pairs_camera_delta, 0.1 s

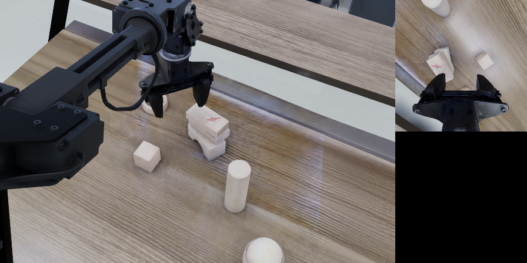R -27 -42 642, 0 59 81, -93 29 -21, 51. Camera 588, 0 -62 -79

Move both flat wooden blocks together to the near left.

position x=+35 y=-5 z=+14 rotation rx=-0.3 ry=-10.3 rz=-14.1 grip=+1
